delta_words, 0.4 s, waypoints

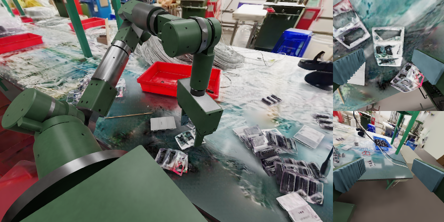R 446 77 -297, 72 37 59, 69 -29 -66, 86. L 78 353 300, 0 100 0, 34 0 -94, 86. Base. Head 49 41. Camera 399, 0 66 75, 100 0 0

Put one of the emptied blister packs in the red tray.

R right 0 tipaway 0 L down 27 cw 1 open 1 B500500500
